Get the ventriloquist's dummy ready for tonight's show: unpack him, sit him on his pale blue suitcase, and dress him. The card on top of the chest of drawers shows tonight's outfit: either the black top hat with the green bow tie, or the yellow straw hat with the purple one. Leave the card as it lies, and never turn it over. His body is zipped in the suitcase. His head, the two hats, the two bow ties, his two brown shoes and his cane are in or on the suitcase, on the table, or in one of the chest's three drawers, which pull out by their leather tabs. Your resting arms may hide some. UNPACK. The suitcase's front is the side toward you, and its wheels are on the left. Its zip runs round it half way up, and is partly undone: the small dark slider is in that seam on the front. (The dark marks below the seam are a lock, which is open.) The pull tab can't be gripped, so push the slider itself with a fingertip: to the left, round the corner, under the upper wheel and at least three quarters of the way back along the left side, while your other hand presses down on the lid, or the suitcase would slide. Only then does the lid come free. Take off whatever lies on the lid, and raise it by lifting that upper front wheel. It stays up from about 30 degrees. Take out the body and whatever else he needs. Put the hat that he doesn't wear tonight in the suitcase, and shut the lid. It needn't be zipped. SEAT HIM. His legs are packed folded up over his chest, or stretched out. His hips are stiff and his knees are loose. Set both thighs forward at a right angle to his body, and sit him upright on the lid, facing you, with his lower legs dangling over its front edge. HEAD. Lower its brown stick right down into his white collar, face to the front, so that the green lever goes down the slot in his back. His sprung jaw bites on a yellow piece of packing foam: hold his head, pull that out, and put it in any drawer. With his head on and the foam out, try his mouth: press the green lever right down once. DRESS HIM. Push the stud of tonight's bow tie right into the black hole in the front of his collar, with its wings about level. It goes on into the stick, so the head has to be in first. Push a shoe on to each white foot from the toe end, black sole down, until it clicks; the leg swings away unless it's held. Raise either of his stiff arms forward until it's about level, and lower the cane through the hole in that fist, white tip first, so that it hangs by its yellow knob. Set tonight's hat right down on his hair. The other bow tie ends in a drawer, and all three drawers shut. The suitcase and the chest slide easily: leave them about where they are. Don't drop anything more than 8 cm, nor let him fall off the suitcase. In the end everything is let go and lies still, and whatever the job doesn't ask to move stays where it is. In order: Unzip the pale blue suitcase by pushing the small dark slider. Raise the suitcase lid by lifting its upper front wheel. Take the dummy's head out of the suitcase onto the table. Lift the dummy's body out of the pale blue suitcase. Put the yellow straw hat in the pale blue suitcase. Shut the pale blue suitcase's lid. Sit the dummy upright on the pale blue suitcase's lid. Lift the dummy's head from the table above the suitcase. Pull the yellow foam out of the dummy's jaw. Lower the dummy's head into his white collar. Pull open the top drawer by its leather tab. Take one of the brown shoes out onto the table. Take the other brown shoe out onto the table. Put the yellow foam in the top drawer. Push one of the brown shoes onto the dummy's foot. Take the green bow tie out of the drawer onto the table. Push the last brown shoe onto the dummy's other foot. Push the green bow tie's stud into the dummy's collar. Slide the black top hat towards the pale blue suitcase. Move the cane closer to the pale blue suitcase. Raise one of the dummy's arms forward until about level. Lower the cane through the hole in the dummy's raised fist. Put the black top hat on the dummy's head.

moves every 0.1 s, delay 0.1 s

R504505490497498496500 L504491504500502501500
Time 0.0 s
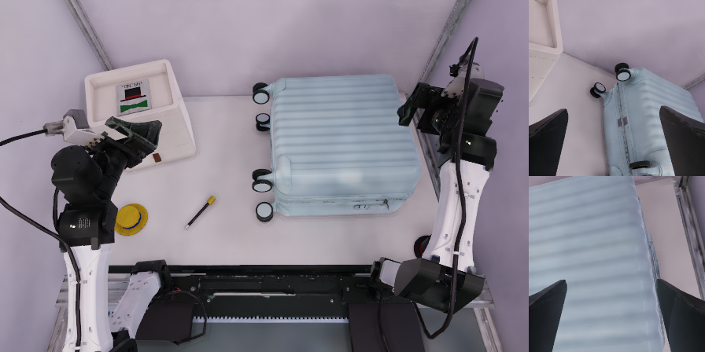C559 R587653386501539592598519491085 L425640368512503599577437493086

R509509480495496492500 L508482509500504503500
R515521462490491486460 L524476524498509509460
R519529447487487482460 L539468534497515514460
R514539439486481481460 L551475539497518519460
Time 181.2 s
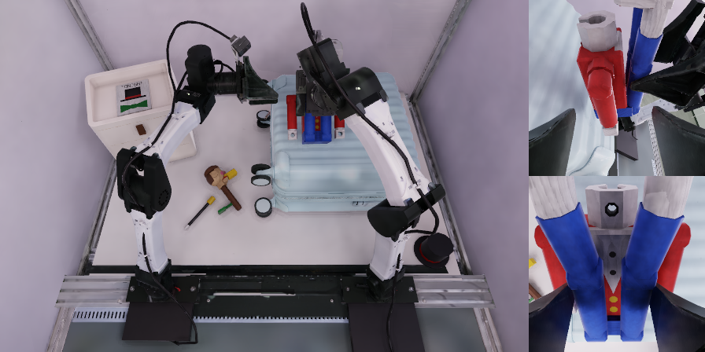C559 R525652392501565576600500499067 L501652402600500501501419441071

R500499498 L506506500
R499499497 L503507502
R499499497 L501505502
R499499498 L500502502
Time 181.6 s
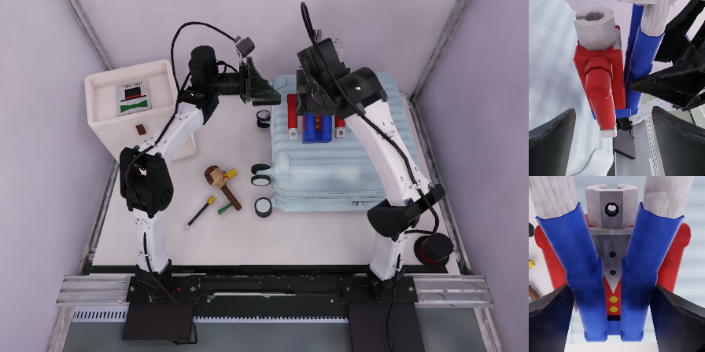C559 R526651392501565576600499499067 L503653402600500500500418442071

R500499498
R500500498
R500502498
R500502498
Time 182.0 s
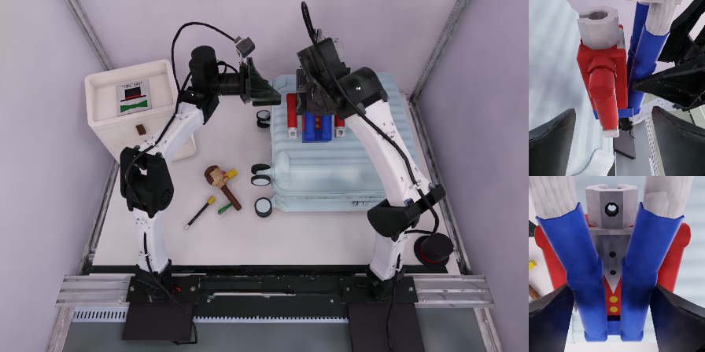C559 R525651392500564577600500499067 L503653402600500500500418442071

R500502498
R501502498
R501502498
R501502498
R501502498
R501502498
R500502499
R500501499
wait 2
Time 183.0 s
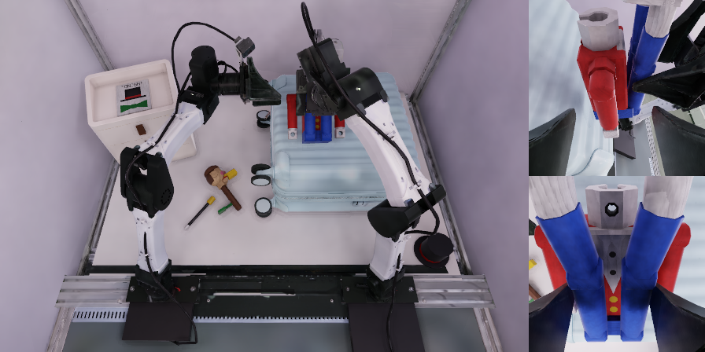C559 R525651392501565576600500500067 L503653402600500500500418442071

L507503501499499500506
L514505501498499499506
L519506501
L522506501497499498500
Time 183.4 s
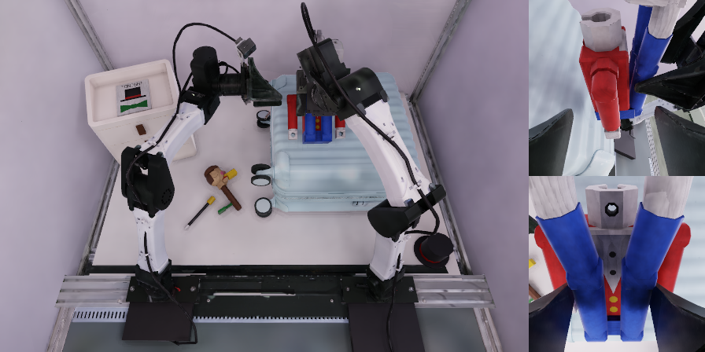C559 R526651392501565576600499500067 L505655402600500499500418443076

L519503502498499498500
L512497502499499497500
L509495503500498497500
L508494502500498497500
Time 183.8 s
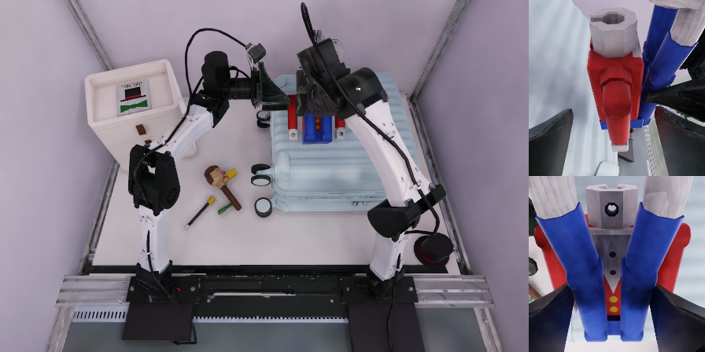C559 R525651392501565576600499500067 L510658402600500499499416445076

L510495501
L512496501
L513498501499499498500
L510497501
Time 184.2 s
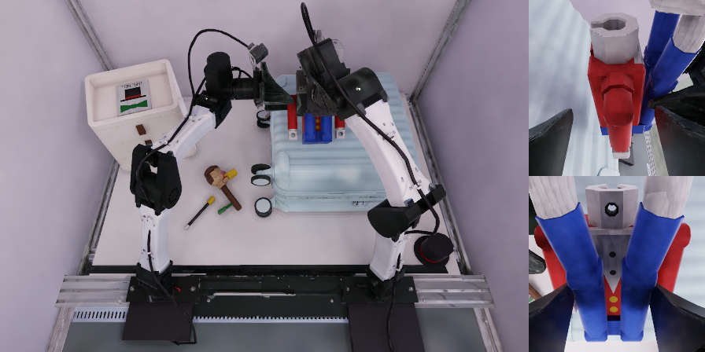C559 R525651392500565576600500500067 L512658402600499499499416445076

L506496501
L504494501
L502493501
L502494501
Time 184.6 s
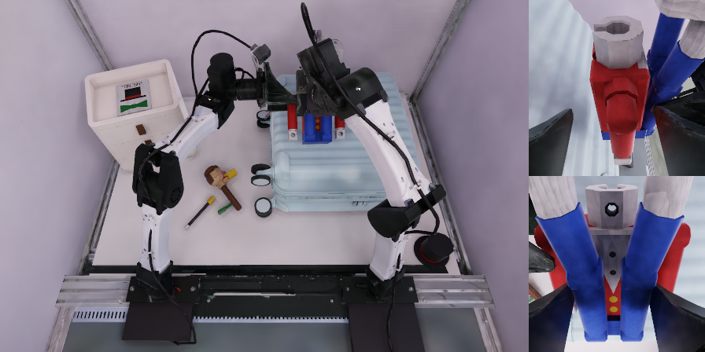C559 R525651392500565576600500500067 L513658403600499500499416446076

L502496500
L502498499
hold
hold
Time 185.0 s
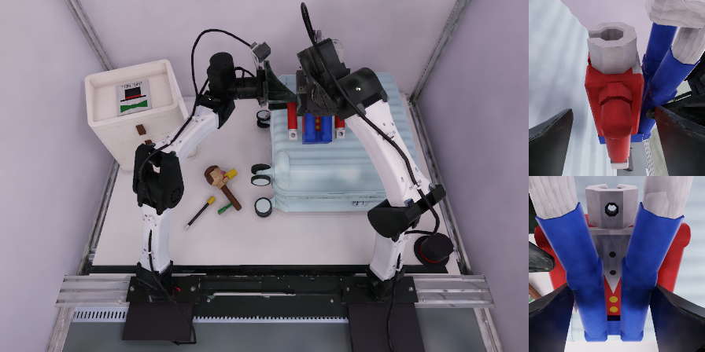C559 R525651392500565576600500500067 L514657403600498500498416446076

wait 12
L504502500
L508502500499500501500
L511502500
L511502500
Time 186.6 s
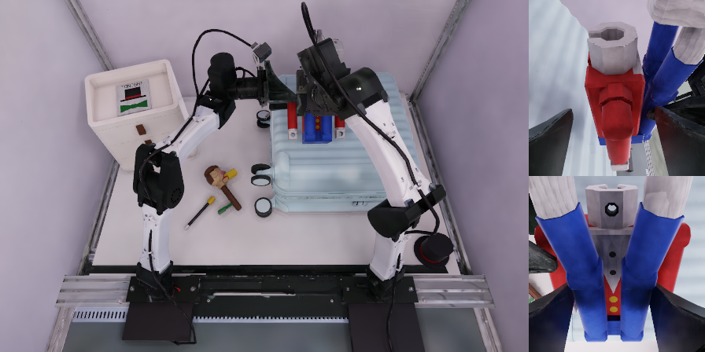C559 R525651392500565576600500500067 L515657402600498500498416446076

L510502500
L509502501499500501500
L510501501
L511501501
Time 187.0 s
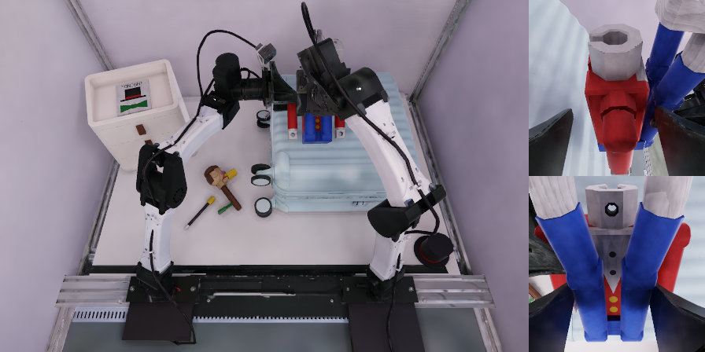C559 R525651392500565576600500500067 L518658402600498500499415447076

L510502500
L507501500
L504500501
L502499501
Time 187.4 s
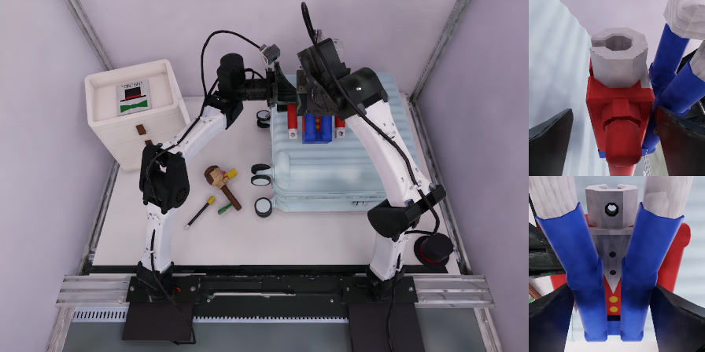C559 R525651392500565576600500500067 L520658402600499500499415448076

L502499501
hold
hold
hold
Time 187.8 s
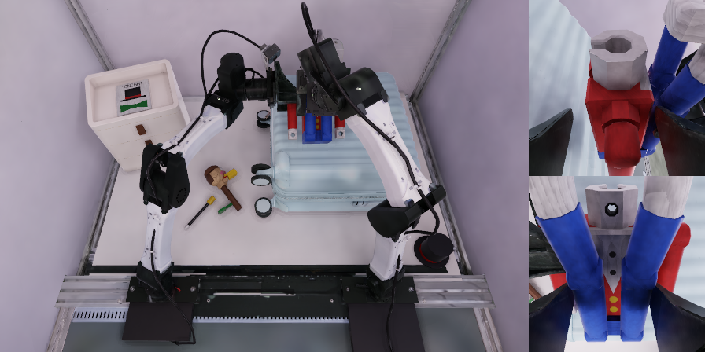C559 R525651392500565576600500500067 L520658402600499500499415448076

L501500500500500500460
L500500500500500500460
L500500500500500500460
L499501501500500500460
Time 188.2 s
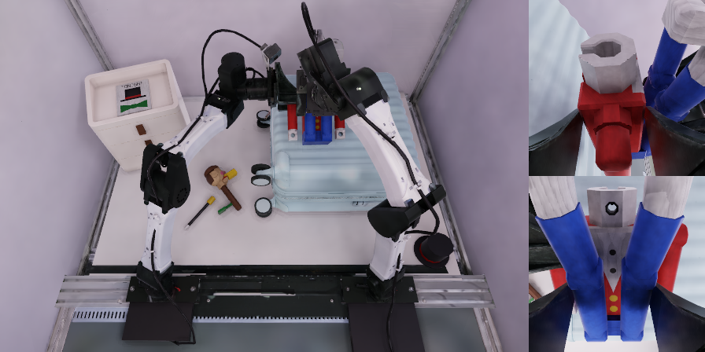C559 R525651392500565576600500500067 L520658402600499500499415448057

L499501501500500500460
L499501501500500500460
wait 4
R500498498502500500490 L500501500499500500490
R500495496504500501490 L500500500497500500490
R500490493508500500490 L501500500494500500490
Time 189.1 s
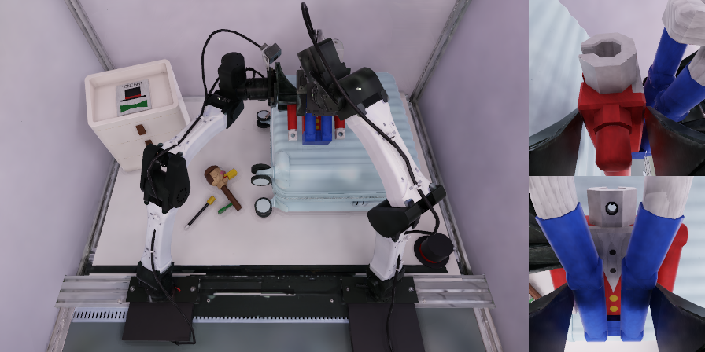C559 R525651392500565576600500500067 L520658402600499500499415448057

R500484489513500501490 L501499500492500500490
R500478486516500501490 L501497500489500500490
R500474484518499501490 L501497501487499500490
R500474484518499501490 L500497502486498500490
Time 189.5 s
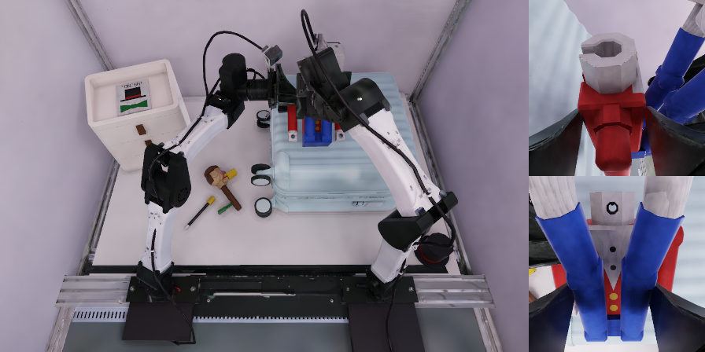C559 R526649389502558582600499498067 L521659401600499498499412452057

R500476484518498501490 L499498503486498500490
R499477484517498501490 L499499504486498500490
R499478484517498501490 L499499505486498500490
R498480484516497500490 L499500505486498500490
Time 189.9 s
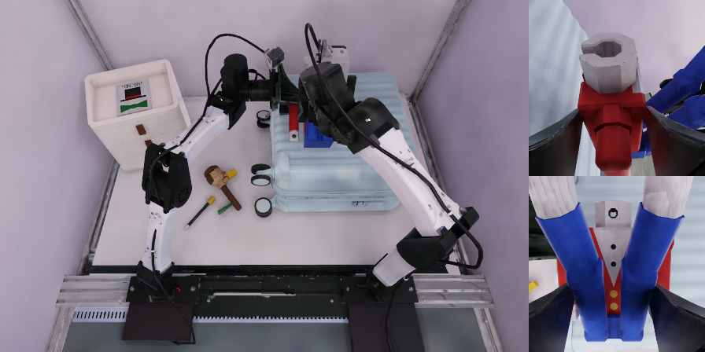C559 R526644386503544590600499497067 L522658400600499497498408460057

R497481485517497500490 L498501506486497500490
R497482484517497500490 L498500506486497500490
R497483484516496500490 L498500507485496500490
R497484484516496500490 L498501508485496500490
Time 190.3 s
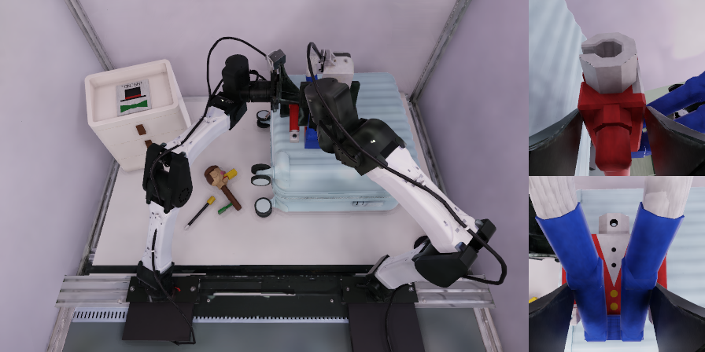C559 R526640382504529596600499496067 L522658399600500495498405469057

R496485484516496500490 L497502509484496500490
R496487484516497500490 L496503511484495500490
R496488485515497500490 L496504511484495500490
R496491489511496500490 L495503513486494500490
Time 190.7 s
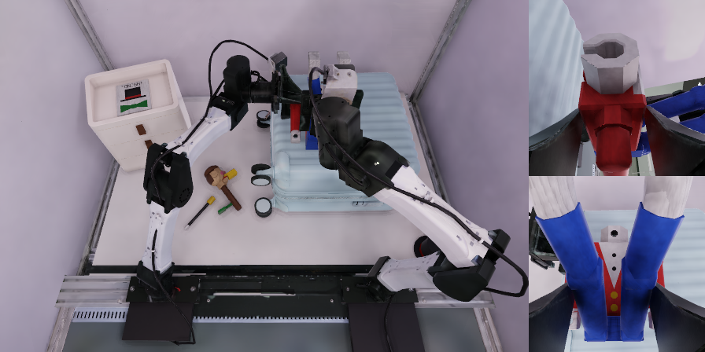C559 R527637378504513599600499496067 L523658398600500494498403478056

R495492490509496500490 L495504514486494500490
R495494490508496500490 L494504514485494500490
R495496490507496500490 L494505514486494501490
R495497488505496500490 L494505514485494501490
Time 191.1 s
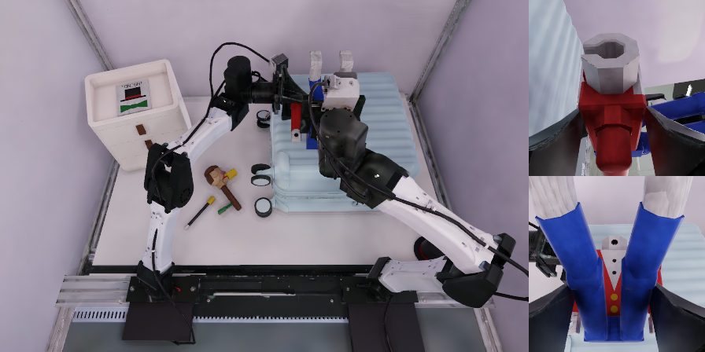C559 R527634376505503600600499495067 L523657398600500493499401484056

R495498487503495500490 L493506515483493501490
R494500488501495500490 L493506516484493501490
R494502490500495500490 L493506517486493501490
R494503492500494500490 L492505519489492501490
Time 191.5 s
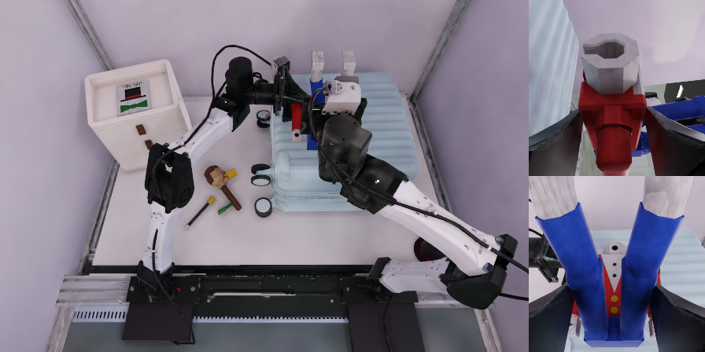C559 R527633374506500600600499494067 L524657396600500491499401489056

R493504493500494500490 L491505520489491501490
R493504494500494500490 L491505520490491501490
R493504494500494500490 L491505520490491501490
R493504494500494500490 L491505520490491501490
R493505494500494500490 L491505520490491501490
R493505494500494500490 L491505520490491501490
R493505490505494499490 L491505520490491501490
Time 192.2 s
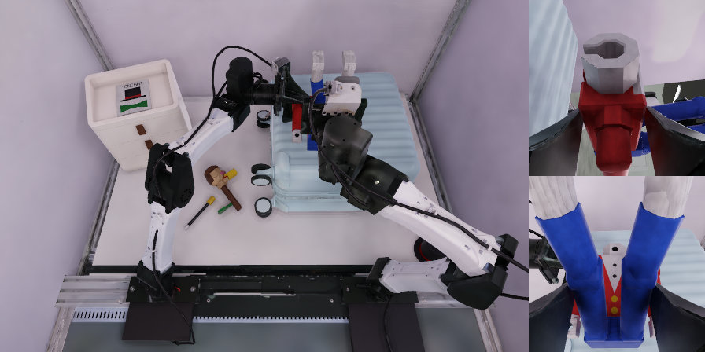C559 R527633374506500600600499494067 L524657396600500491499400491056

R493505487509494499490 L491505520490491501490
R493504486512494499490 L491505520490491501490
R493503486513494499490 L490504521490491500490
R492502488515495499490 L489502521490490500490
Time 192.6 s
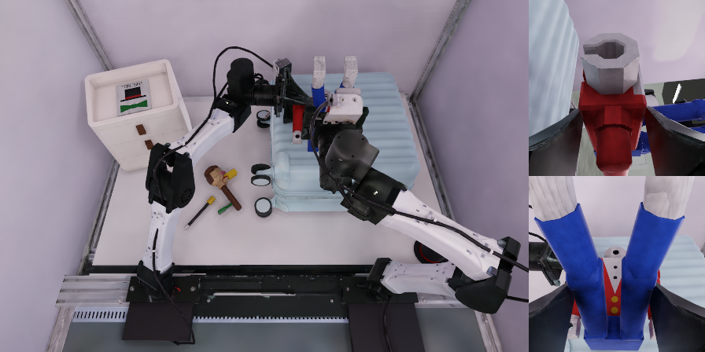C559 R527633371505490599600499495067 L524658396599500490499400491056

R492501488515495499490 L489502522491490500490
R492500490511495499490 L489500522491490500490
R492498493507495499490 L489498522491490500490
R492499495504495499490 L489498522491490500490
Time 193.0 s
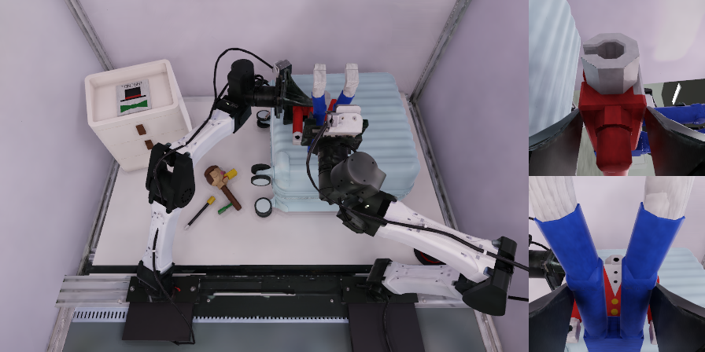C559 R527634369505480598600499495067 L524659396599500490499400492056

R492500496503495499490 L489498522491490500490
R492501496503495500490 L489498522492490500490
R492501496503495500490 L489498522493490500490
R492501497502495500490 L489498522493490500490
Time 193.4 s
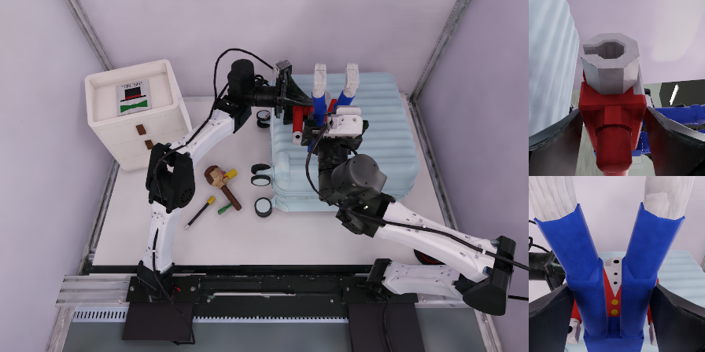C559 R527633369505479598600499495067 L524659396599500490500400493056

R492501497502495499490 L489498522493490500490
R492501497502495499490 L489498522493490500490
R492501497502495499518 L489498522493490500490
R492501497502495500518 L489498522493490500490
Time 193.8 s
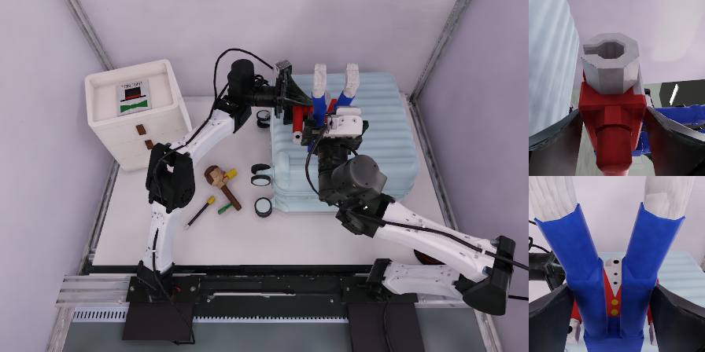C559 R527633369505479598600499495067 L524659396599500490500400493056

R492501497502495500518 L489498522493490500490
R491507500500496496500 L490495516494492500490
R488514503498496492500 L493489504495496499490
R487518504497497491500 L499486492497501498490
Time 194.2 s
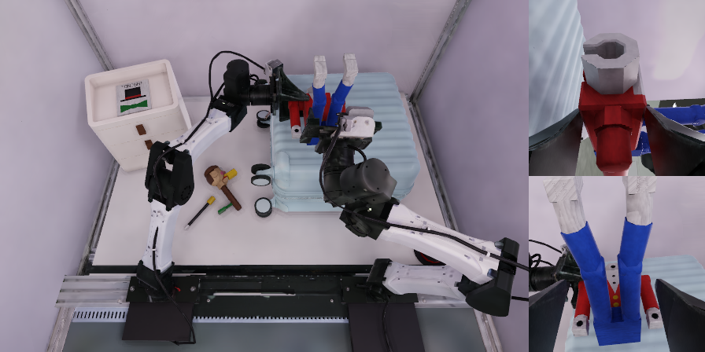C559 R528629367504474596600507498084 L521663405600502503502400498056

R488518504496498491500 L500486488499503498490
R491516504496499492500 L501483487502504498490
R495511503497499494500 L500482487504504497490
R499506501499500497500 L500482487505504497490
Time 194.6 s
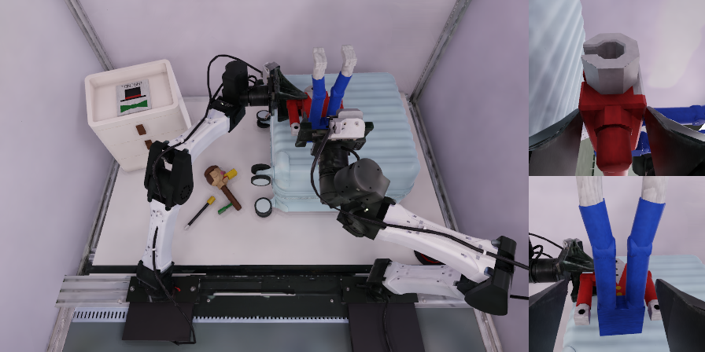C559 R525633368500476597600500500084 L521664406600503503503400504056

R501502500 L500483488505503497490
R503498500 L500486490505503498490
R504496500 L500492494503502499490
R503496500
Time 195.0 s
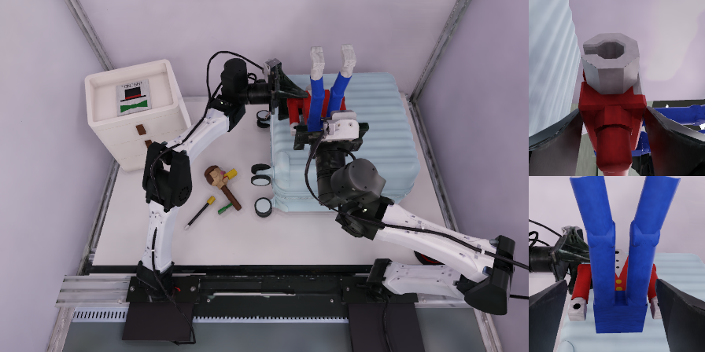C559 R524634368499477597600498501084 L521658402600500499500400499056

R503496500 L500505505
R503496500 L501506507
R503496500 L501506506
R503497500 L501506506
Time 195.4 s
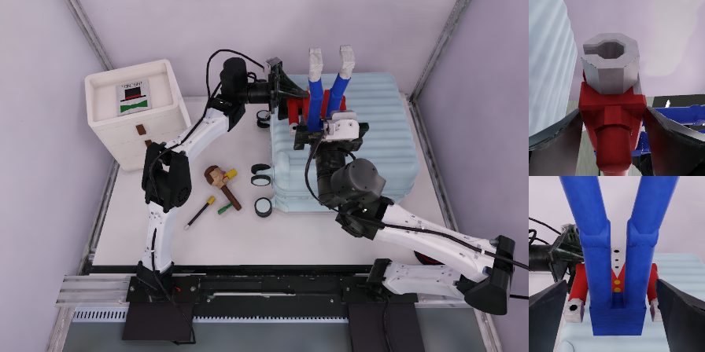C559 R525634368499477597600498501084 L521658401600500498500400499056

R503497500 L501506506
R502498499 L501506506
R502498499 L501506505
R501499499 L500506505
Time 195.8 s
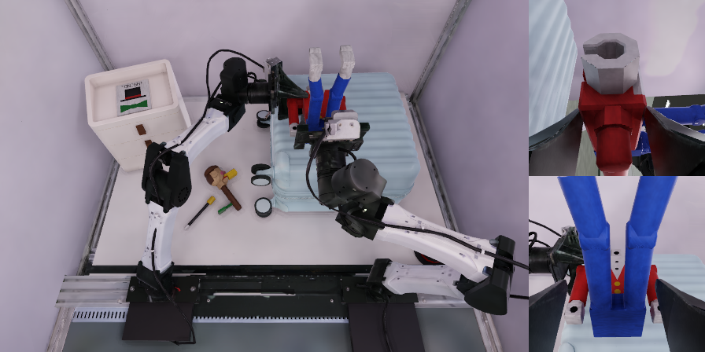C559 R525634368499476597600499500084 L521658401600500498500400499056

R502499500 L500505505
L500504505
L501504504
L501503503
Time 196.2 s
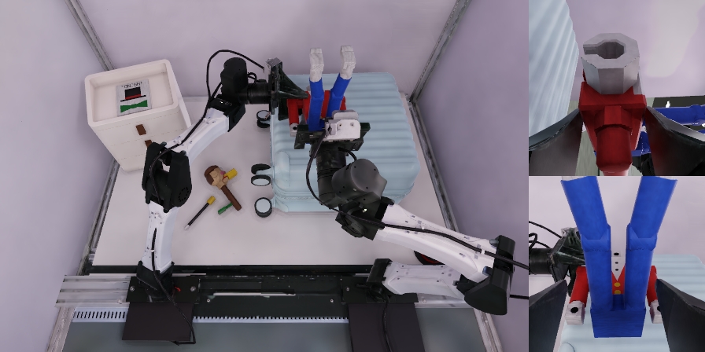C559 R525634368500476597600499500084 L521659402600500499500400500056

hold
hold
L500497499
L500497499
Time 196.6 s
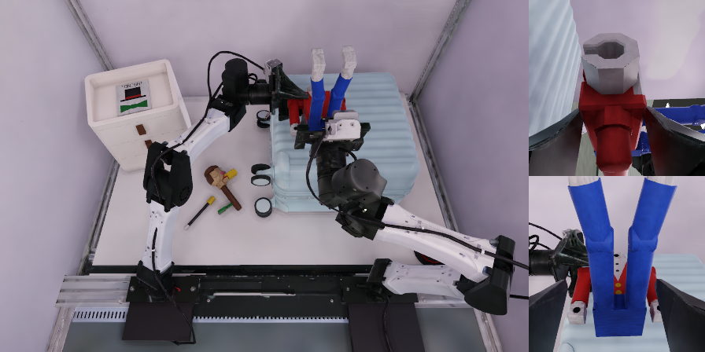C559 R525634368500477597600499500084 L521660402600501499501400500056

L500498499
hold
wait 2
R500500492
R500500485
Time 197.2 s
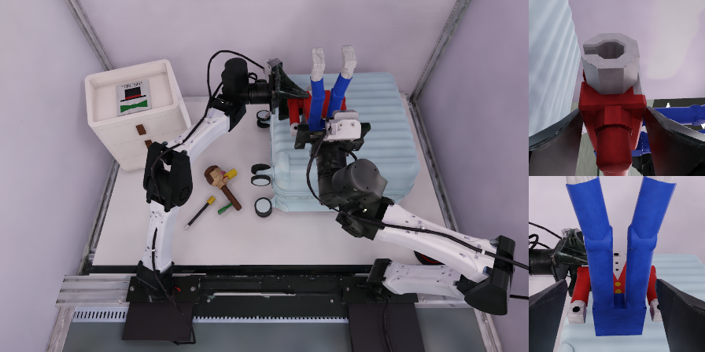C559 R525634368500477597600499500084 L521659402600501499501400500056

R500500470
R500502458
R508496470502500494500
R518489488505502489500 L499499499
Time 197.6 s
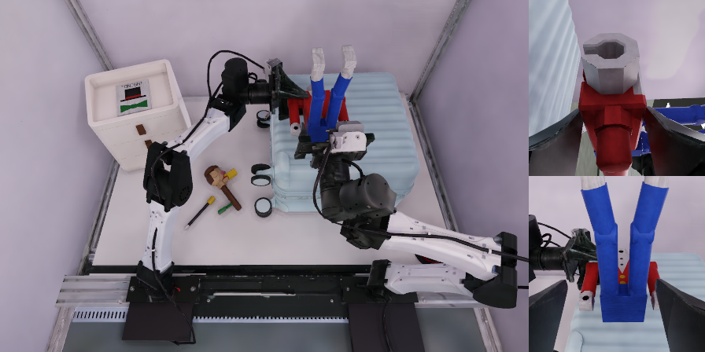C559 R523631356495475597600501505084 L521659402600501499501400500056

R536486510504499480500 L499498499503500500490
R543488519501492473500 L499497499504500500490
R540509510491484471500 L500495498508499500490
R528534496480476473500 L500492497511499500490
